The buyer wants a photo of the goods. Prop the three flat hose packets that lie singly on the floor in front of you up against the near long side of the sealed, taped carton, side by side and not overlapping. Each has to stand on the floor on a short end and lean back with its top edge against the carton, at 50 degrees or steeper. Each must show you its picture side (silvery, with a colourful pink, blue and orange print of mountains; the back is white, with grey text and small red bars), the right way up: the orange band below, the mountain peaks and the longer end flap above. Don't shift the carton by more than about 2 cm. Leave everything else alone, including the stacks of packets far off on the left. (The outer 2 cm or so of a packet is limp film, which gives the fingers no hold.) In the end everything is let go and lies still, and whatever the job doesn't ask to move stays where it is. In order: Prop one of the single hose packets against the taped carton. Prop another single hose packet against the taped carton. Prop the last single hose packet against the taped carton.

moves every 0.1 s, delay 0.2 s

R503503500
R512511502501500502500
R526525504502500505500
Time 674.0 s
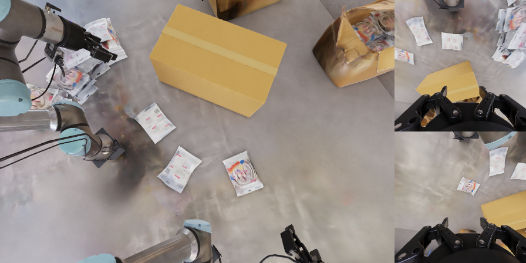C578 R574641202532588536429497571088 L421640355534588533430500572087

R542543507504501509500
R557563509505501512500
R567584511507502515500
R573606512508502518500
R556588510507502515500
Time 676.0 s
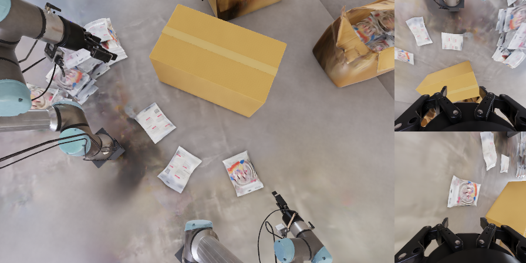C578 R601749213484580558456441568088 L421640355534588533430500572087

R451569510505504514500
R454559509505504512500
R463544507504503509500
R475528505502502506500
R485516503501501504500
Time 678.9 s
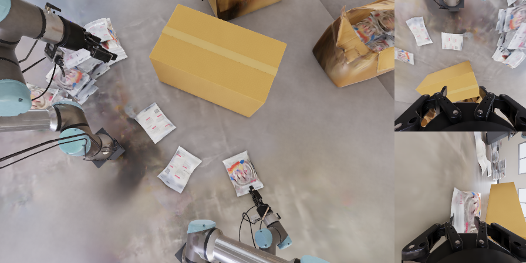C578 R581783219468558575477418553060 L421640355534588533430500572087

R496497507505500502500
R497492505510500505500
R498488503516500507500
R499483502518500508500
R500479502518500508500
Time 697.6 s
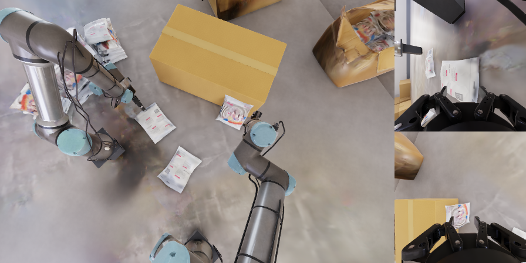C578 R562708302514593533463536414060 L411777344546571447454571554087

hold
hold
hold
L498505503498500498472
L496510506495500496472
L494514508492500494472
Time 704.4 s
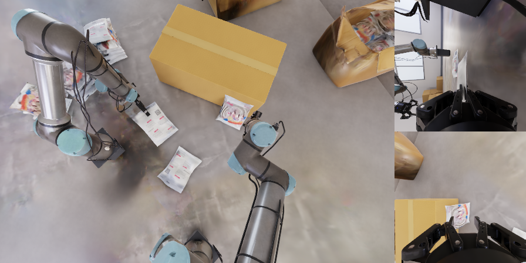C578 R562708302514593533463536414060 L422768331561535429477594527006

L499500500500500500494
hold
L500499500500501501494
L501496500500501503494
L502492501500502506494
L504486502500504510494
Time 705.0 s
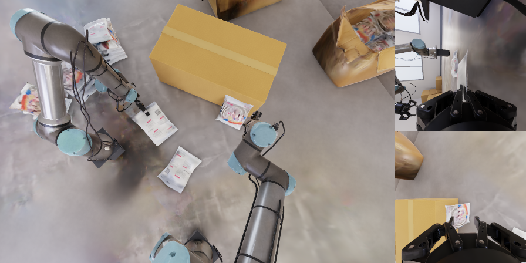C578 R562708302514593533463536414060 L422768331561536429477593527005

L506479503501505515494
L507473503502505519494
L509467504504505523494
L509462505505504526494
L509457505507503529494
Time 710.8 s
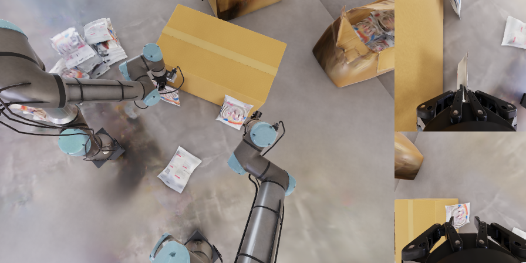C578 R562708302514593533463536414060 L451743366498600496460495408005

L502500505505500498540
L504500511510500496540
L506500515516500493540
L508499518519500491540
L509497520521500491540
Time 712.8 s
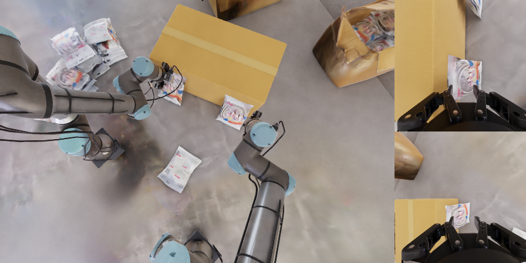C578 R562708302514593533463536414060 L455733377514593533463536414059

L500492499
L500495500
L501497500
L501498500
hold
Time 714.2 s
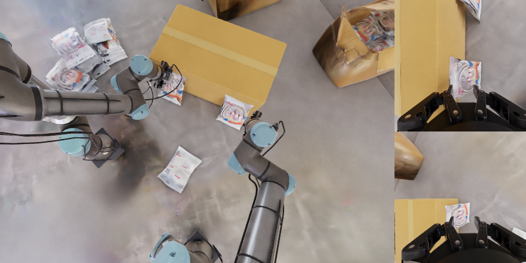C578 R562708302514593533463536414060 L456729375514593533462536415059

L545530431503536517500
L551536414504544520500
L553541399505552523500
L552545385506558526500
L538535408505546521500
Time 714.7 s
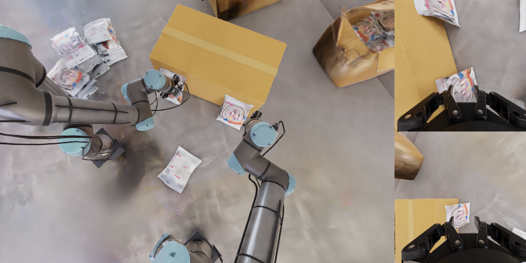C578 R562708302514593533463536414060 L467736359510594531433530432059

L534537399507550522500
L528539389508555524500
L524543373511563527500
L516534397509552522500
L509536389511556523500
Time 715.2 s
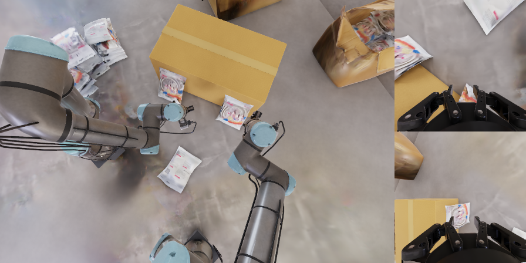C578 R562708302514593533463536414060 L480748327505594533403513479059

L501536383513560525500
L492539371516567527500
L491531397513554522500
L483531395515558523500
L475531395517560524500
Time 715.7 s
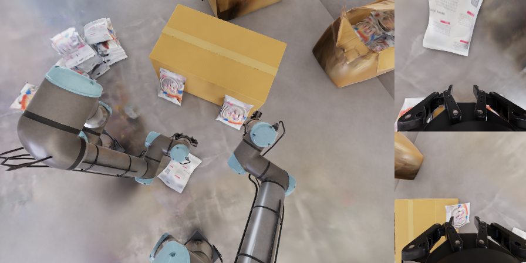C578 R562708302514593533463536414060 L483760288505590543413483546059

L467532389520565525500
L460532387522568526500
L454531392524568525500
L451528400524565523500
L449525411524560521500
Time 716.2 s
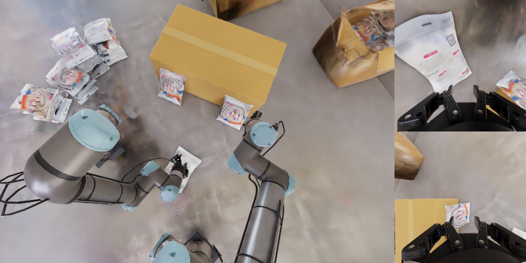C578 R562708302514593533463536414060 L476768259513584552457457580059

L451522422523555518500
L454518434522548515500
L460515447519541513500
L467512459516532510500
L476508472512523507500
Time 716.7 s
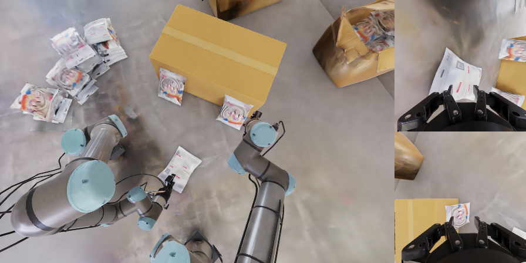C578 R562708302514593533463536414060 L462776232531575558518435574059

L484506483508515504500
L491503491504509502500
L495502496502504501500
L497501499
hold
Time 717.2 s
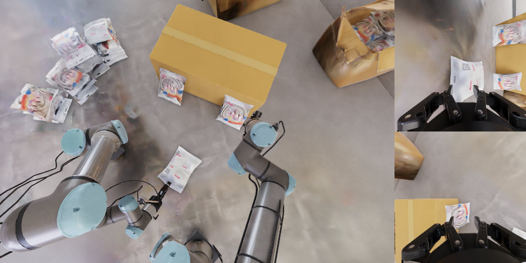C578 R562708302514593533463536414060 L455778223540571558539429559059

hold
hold
hold
hold
hold
hold
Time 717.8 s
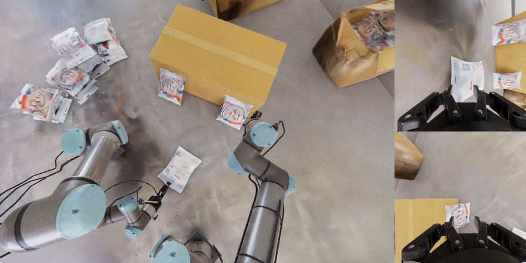C578 R562708302514593533463536414060 L454778223540571558540429559059

hold
L500506501504501497500
L500511501509501494500
L500515501511501492500
L501516502512501492500
L502516503512501492500
L504512505509501494500
L505508506506500496500
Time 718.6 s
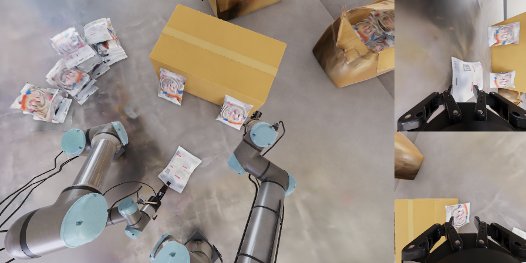C578 R562708302514593533463536414060 L454781224544563564536423552059

L507504508503500497500
L508502510
L509501512
L510500513
L509500512
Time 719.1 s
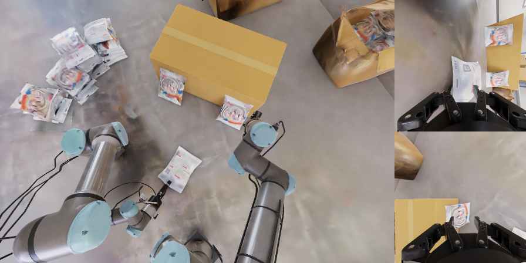C578 R562708302514593533463536414060 L456784226547557567533418547059

L509500511
L507498509502500499500
L505497507504500497500
L504492505509500494500
L503487503513500490500
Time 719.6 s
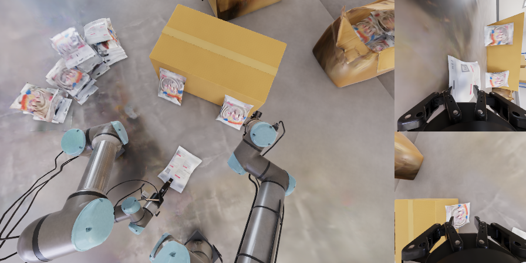C578 R562708302514593533463536414060 L458784230547556568532417546059

L502482501515500489500
L502478500516501489500
L502476500515501489500
L502478500513501491500
L502477501514501490500
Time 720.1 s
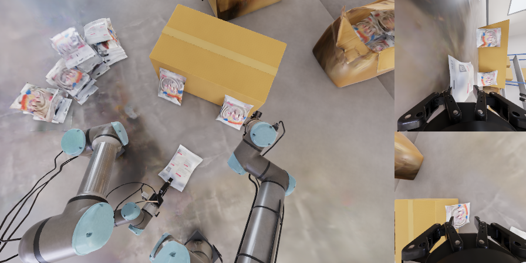C578 R562708302514593533463536414060 L459780231551543574525410536059

L503476501515500489500
L503478502514500490500
L506483505511500492500
L508489508507500495500
L509494511504501497500
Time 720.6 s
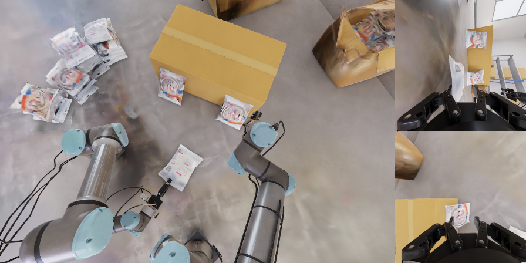C578 R562708302514593533463536414060 L459773232555526579515404521059

L510497513
L510498513
L509499513
L509499512
L508499510
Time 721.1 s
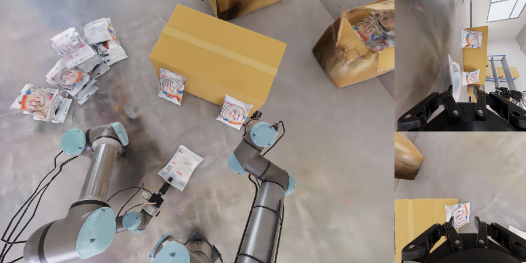C578 R562708302514593533463536414060 L462771235556521580512402517059

L508499509
L507499508
L507499507
L506499506
L505499506
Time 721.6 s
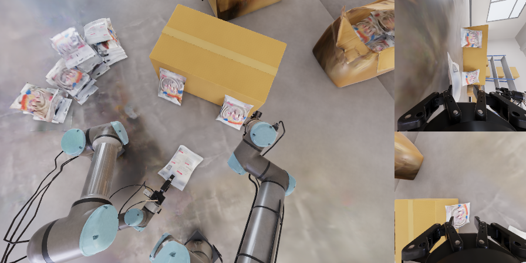C578 R562708302514593533463536414060 L464771238556520580512402516059

L504499504
L504498505
L505496505
L506493506499500500500
L506491506498500501500
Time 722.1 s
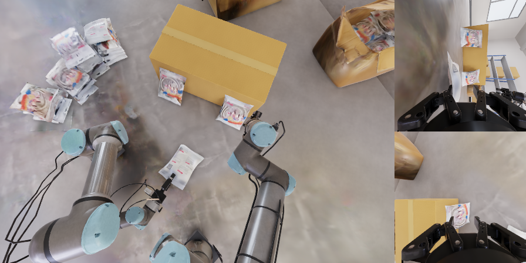C578 R562708302514593533463536414060 L465771240556520580512402516059

L505492505
L504494503
L503496502
L502498501
hold
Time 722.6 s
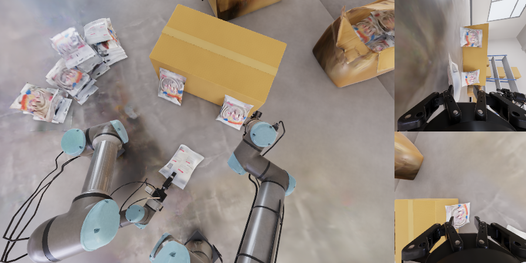C578 R562708302514593533463536414060 L466769242556522580513402517059

hold
hold
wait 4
L500500499498500501460
L499499499495500503460
L499499499493500505460
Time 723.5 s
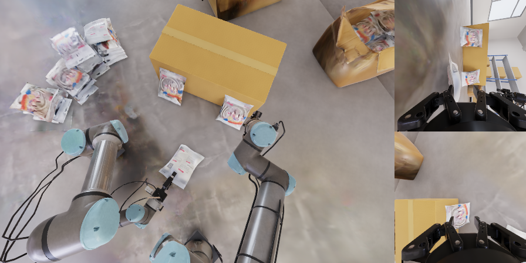C578 R562708302514593533463536414060 L467768242556522580513403518059

L499498500492499506490
L499498500492500506460
L499498500491500506467
L499499500493500505480
L499499500495500503480
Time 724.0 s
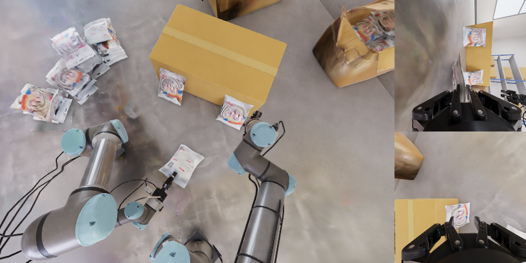C578 R562708302514593533463536414060 L467768242555530578517405525019

L499500500498500502486
L500500500499500501493
L500500500500500500493
L500500500500500500493
hold
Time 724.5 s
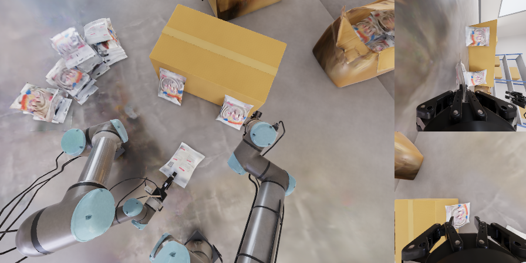C578 R562708302514593533463536414060 L467768242554536576520407529006

L501499502500499501494
L503494506498497503494
L507487513495494507494
L511478521491491511494
L516469530487489515494
L519460539482488517494
L522453546478488519494
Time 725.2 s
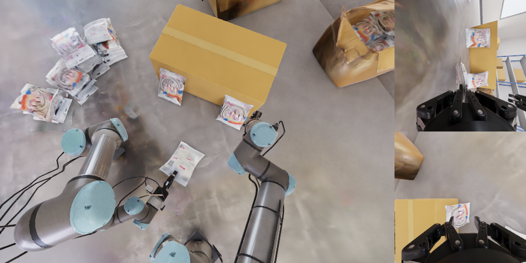C578 R562708302514593533463536414060 L468765244548541577524409534005

L523445553475490518494
L523440558472492517494
L522435562471496513494
L520432563471499510494
L517432563472502505494
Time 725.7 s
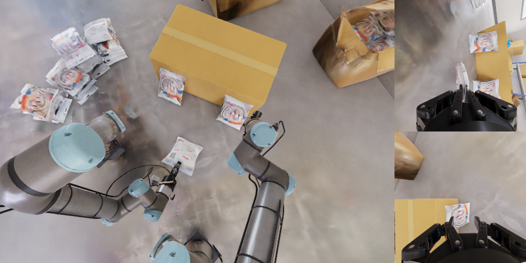C578 R562708302514593533463536414060 L474751258529565570534425556005

L513434560475504502494
L509440555478505499494
L506449546483505497494
L504461535488504497494
L502475523492503497494
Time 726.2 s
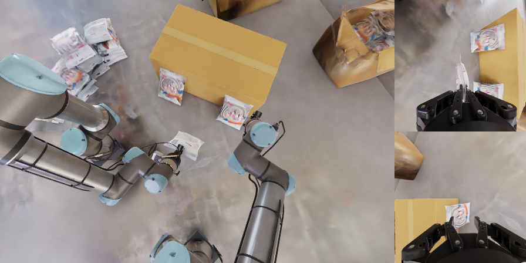C578 R562708302514593533463536414060 L479731276525584548540446574005

L501485513496502498494
L500492507
L500496503
L500499501
hold
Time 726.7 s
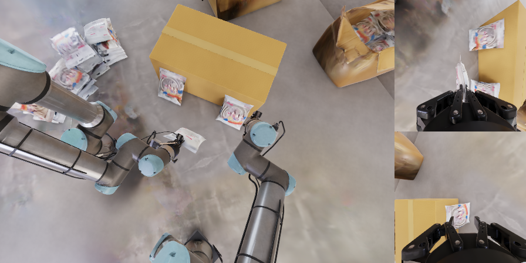C578 R562708302514593533463536414060 L480723283529587540541451577005

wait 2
L502501503499499502494
L507504510498498505494
L515508521496497510494
L524513536492496515494
L533519553488495519494
L540524571483494521494
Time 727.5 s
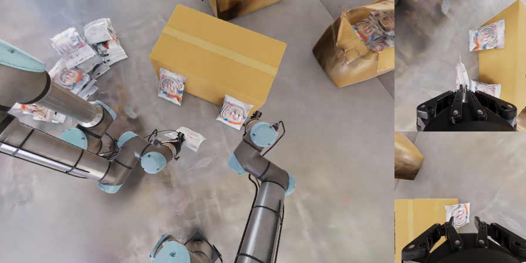C578 R562708302514593533463536414060 L481724286525589539541454578005

L544529589479494520494
L544532605475494518494
L540534617473495514494
L529526594479496509494
L522526596479496505494
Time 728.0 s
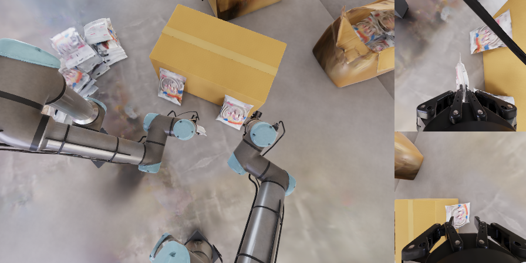C578 R562708302514593533463536414060 L493731307504597523544477587005

L516524593481496502494
L511523588482497501495
L507519573486497500495
L504513551490498499495
L501508531494499499495
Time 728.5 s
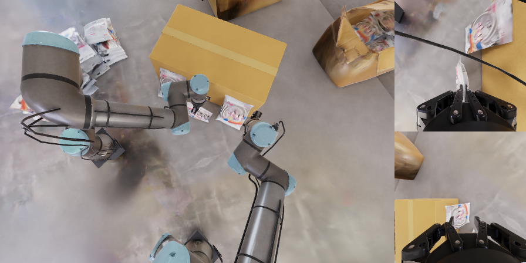C578 R562708302514593533463536414060 L500739336498600502541499591005

L501504516497499500495
L500502507
L500501503
hold
hold
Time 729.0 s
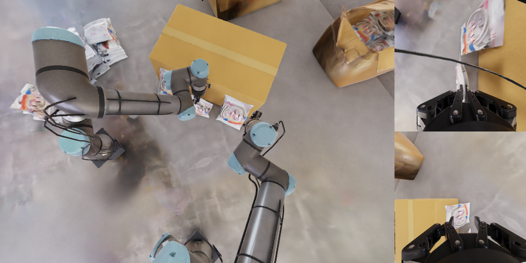C578 R562708302514593533463536414060 L500741346498600495540505592005

hold
hold
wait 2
L501500501506500497540
L501500502511500495540
L503500506516500493540
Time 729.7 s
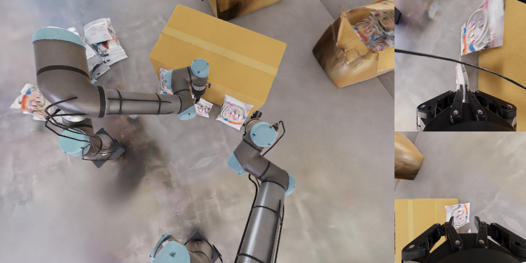C578 R562708302514593533463536414060 L500741346498600495539505592005

L505499511520501491540
L507500515521501490540
L509501519522500490531
L507500516517500492515
L507496516516500493514
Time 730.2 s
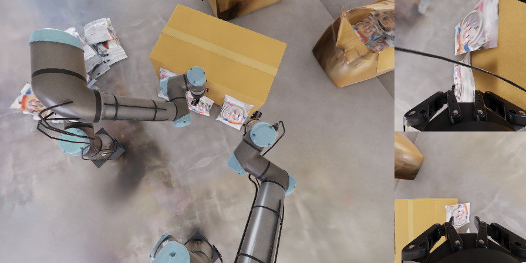C578 R562708302514593533463536414060 L501742349505599511540488591044

L507492516515500493510
L506491514513500494500
L505486511510500495500
L504482508507500497500
L502483505505500498500
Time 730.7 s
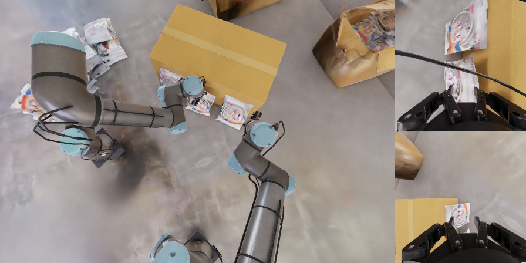C578 R562708302514593533463536414060 L504741354512595528538470587059

L501480501503500499500
L499479498
L498478496
L498476495
L498476495
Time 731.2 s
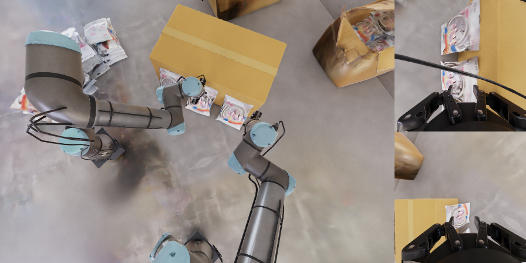C578 R562708302514593533463536414060 L504736355514594532537465586059

L499482496
L499487497
L500492498
L500495499
L500497500
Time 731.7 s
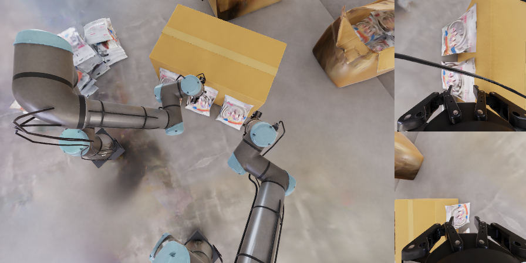C578 R562708302514593533463536414060 L504730354514594533537465586059

L500498500
hold
L495493496
L481478488
L460461477
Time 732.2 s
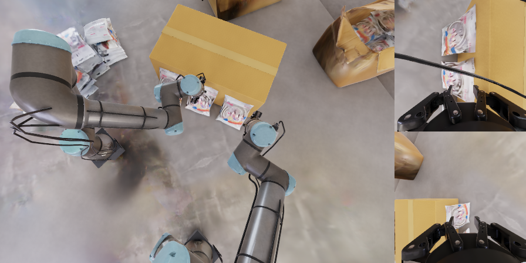C578 R562708302514593533463536414060 L504729354514593533537464586059

L438446467
L422441461
L418445462
L429458469
L449473480
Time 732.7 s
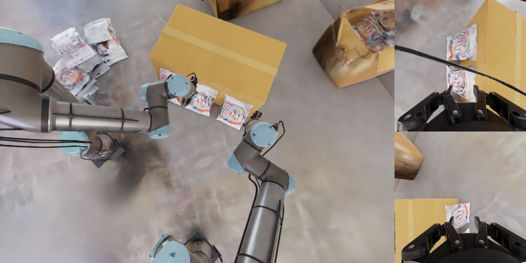C578 R562708302514593533463536414060 L491717347514593533537464586059

L468486488
L483494494
L491498497
L496500499
L498501500
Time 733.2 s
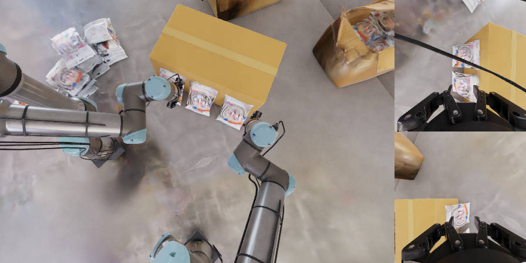C578 R562708302514593533463536414060 L477708340514593533537464586059

hold
hold
hold
hold
hold
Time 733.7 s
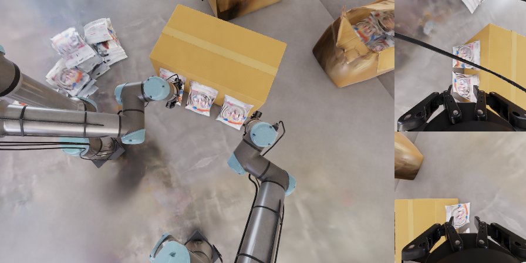C578 R562708302514593533463536414060 L476708340514593533537464586059

hold
hold
hold
hold
hold
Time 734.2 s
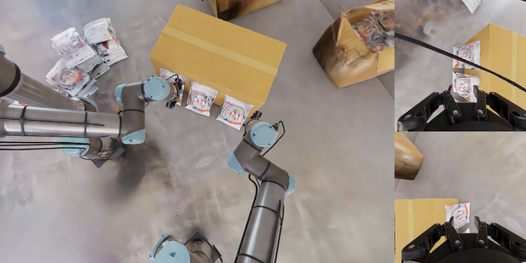C578 R562708302514593533463536414060 L476709340514593533537464586059

hold
hold
hold
hold
hold
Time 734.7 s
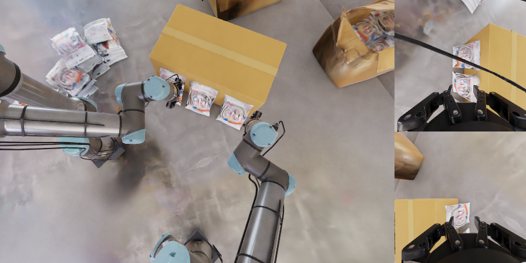C578 R562708302514593533463536414060 L476708340514593533537464586059

done
